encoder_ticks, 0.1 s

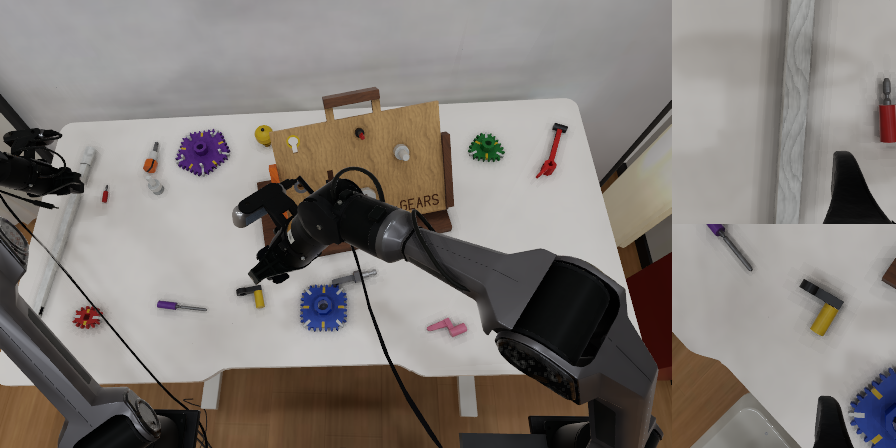R joints 54 118 -93 18 47 3, 253 124 199, 1 43 -90, 67 -67 -32, 38. L joints 38 144 -117 -19 56 46, 461 594 80, 31 -7 -95, 2 -100 8, 35. Camera 14 -10 873, 41 6 -91, 2 -100 -6
2657,3394,994,2249,2584,2079,38,2481,3685,713,1830,2681,2567,35

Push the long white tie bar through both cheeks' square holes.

2661,3396,977,2216,2606,2073,38,2490,3698,694,1857,2685,2587,36
